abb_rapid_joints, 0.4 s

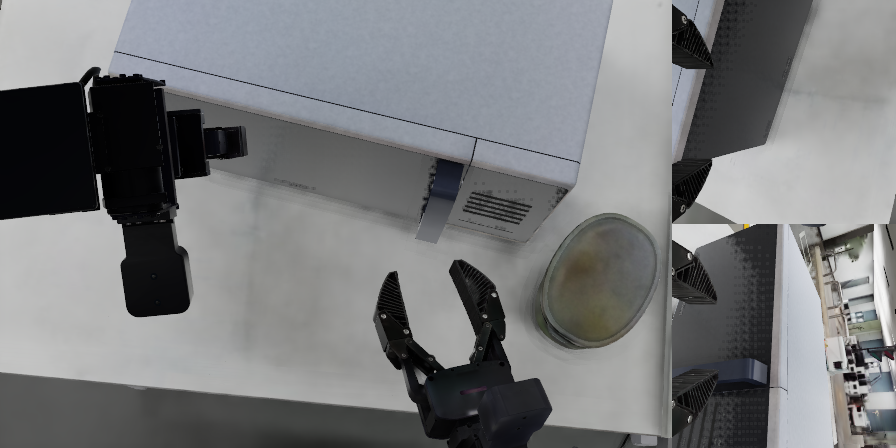R joints -8 -49 74 -124 -33 -14 -53, 334 -36 243, 91 33 -26, 30 -94 -17, 59. L joints 81 116 76 -125 -28 -12 -75, 420 211 318, 33 6 -94, -18 98 0, 79. Camera 141 35 1174, 25 2 -97, 9 -100 0
T_ROB_R: MoveAbsJ [-7.9,-48.8,74.2,-123.8,-32.8,-13.5,-53.0], vmax, fine, tool0;
T_ROB_R: g_MoveTo 58.7;
T_ROB_L: MoveAbsJ [81.4,115.6,76.1,-125.3,-28.2,-12.3,-74.6], vmax, fine, tool0;
T_ROB_L: g_MoveTo 79.0;

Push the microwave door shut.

T_ROB_R: MoveAbsJ [-6.6,-48.7,73.5,-124.0,-32.6,-13.2,-52.2], vmax, fine, tool0;
T_ROB_R: g_MoveTo 59.1;
T_ROB_L: g_MoveTo 78.6;
